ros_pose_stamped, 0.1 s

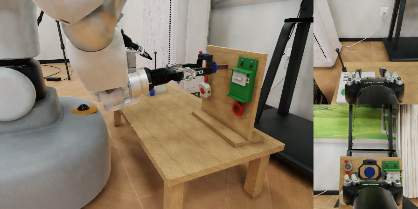R 546 -217 439, 99 -6 14, -7 -100 1, 66. L 538 227 408, 82 2 -58, 3 -100 0, 54. Camera 162 -740 559, 37 85 -36, 92 -40 0
right_pose: {position: {x: 0.5456, y: -0.2175, z: 0.4390}, orientation: {x: 0.655, y: -0.017, z: 0.755, w: 0.029}}
right_gripper: {position: 0.0656}
left_pose: {position: {x: 0.5375, y: 0.2266, z: 0.4077}, orientation: {x: -0.888, y: -0.012, z: -0.460, w: 0.008}}
left_gripper: {position: 0.0537}

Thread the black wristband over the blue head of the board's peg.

right_pose: {position: {x: 0.5472, y: -0.2171, z: 0.4409}, orientation: {x: 0.654, y: -0.021, z: 0.756, w: 0.029}}
right_gripper: {position: 0.0544}
left_pose: {position: {x: 0.5375, y: 0.2269, z: 0.4076}, orientation: {x: -0.888, y: -0.012, z: -0.460, w: 0.007}}
left_gripper: {position: 0.0546}
